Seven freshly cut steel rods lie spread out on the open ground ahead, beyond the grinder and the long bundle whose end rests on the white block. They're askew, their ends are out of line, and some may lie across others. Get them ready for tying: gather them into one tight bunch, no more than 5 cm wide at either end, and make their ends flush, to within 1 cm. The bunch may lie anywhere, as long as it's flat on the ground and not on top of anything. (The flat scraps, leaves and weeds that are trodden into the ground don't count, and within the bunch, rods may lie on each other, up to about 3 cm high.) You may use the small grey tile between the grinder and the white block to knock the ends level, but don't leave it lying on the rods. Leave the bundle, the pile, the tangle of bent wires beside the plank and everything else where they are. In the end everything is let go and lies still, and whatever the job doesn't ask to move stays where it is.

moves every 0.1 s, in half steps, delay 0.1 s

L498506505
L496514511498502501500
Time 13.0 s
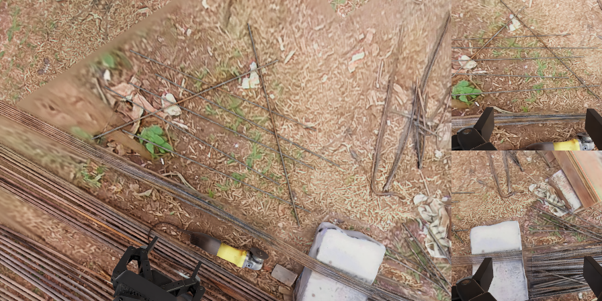C585 R603637133521588542589500455088 L468635206522587543589500454088

L491538531495508504494
L486560549495512507494
L481588571491516509488
L477602582489518510494
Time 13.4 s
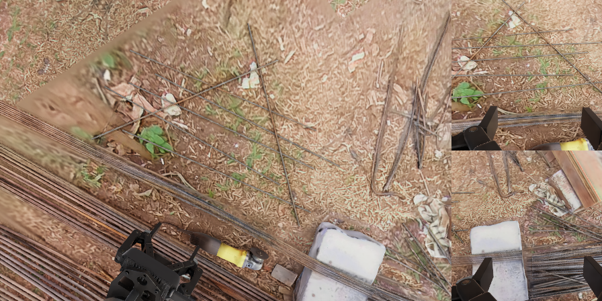C585 R603637133521588542589500455088 L466644214521589539586502449081

L474614593488522512488
L474616593490522511493
L474616594490522511487
L474616594488522512493
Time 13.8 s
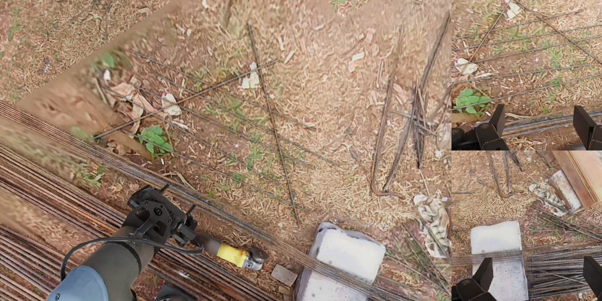C585 R603637133521588542589500455088 L461665231520593530578504437069

L473616595488522512487
L473614595488522512493
L473614595488522512487
L474612594488522512493
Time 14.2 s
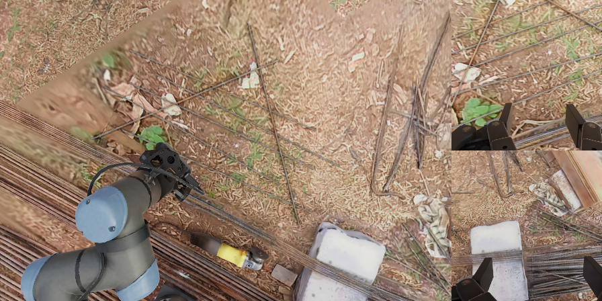C585 R603637133521588542589500455088 L456686248516597520568504427055

L473614595488522512486
L473614595490522511493
L473614595491524513487
L473614595490524511493
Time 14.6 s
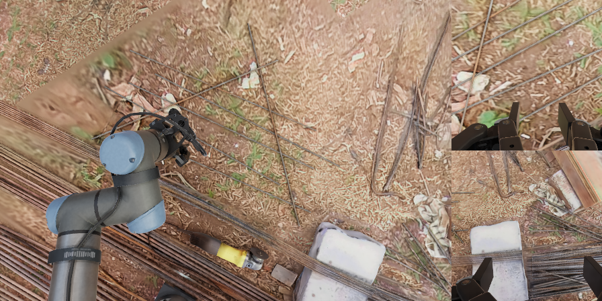C585 R603637133521588542589500455088 L451707266511599512557504418041

L473614595488522512486
L473614595488522512494
L474614593490520511488
L475614592492518511494
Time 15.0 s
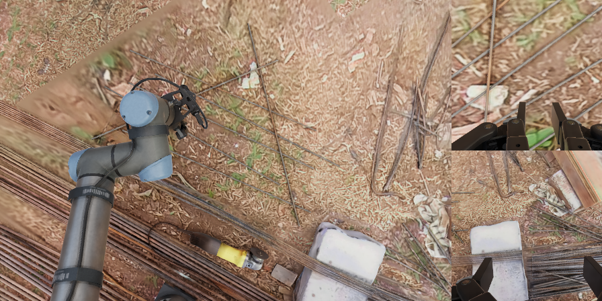C585 R603637133521588542589500455088 L446727283504600504544502410028

L476612585493514508492
L478608579495510507500
L481590562497506504500
L487576551
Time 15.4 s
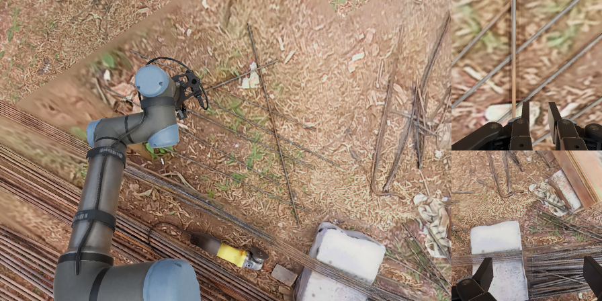C585 R603637133521588542589500455088 L442746297500600500538500408020

L492548530
L494532520
L497512508
L497506504
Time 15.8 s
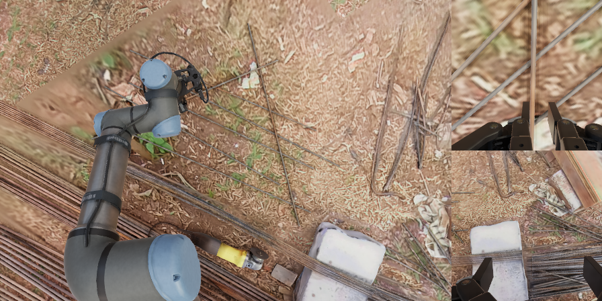C585 R603637133521588542589500455088 L441753302500600500538500407020

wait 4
L501506502
L499510503
L498526505
L498536505
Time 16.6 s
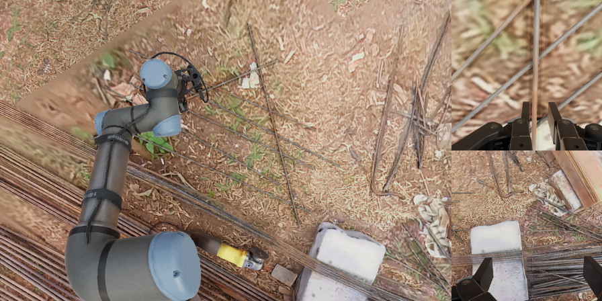C585 R603637133521588542589500455088 L441755302500600500538500407020

L498542505
L498536505
L497522504
L499512503
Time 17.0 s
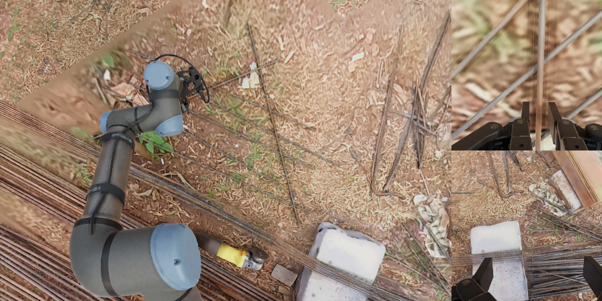C585 R603637133521588542589500455088 L441761303500600500538500407020

hold
hold
L500500500500500500480
L500500500500500500480
